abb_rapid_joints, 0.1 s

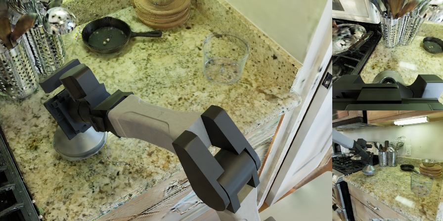R joints 19 113 86 -10 -1 0, 507 174 102, 75 27 -61, 33 -94 -1, 53. Camera -77 254 850, 53 -31 -79, -50 -87 0
MoveAbsJ [18.6,113.2,86.0,-10.2,-0.9,0.0], vmax, fine, tool0;
g_MoveTo 53.2;

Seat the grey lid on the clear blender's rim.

MoveAbsJ [18.3,110.3,87.3,-9.0,-1.2,-0.1], vmax, fine, tool0;
g_MoveTo 12.9;
